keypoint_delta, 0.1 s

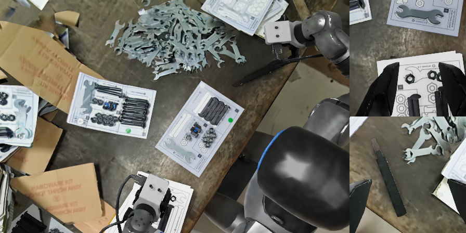R 250 842 347, -48 87 2, -9 -8 99, 82. L -40 867 -15, 25 81 53, 91 -2 -41, 44. Camera 968, 0 98 19, 100 0 0

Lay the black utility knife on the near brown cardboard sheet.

R504536508573521494532524486 L500500500
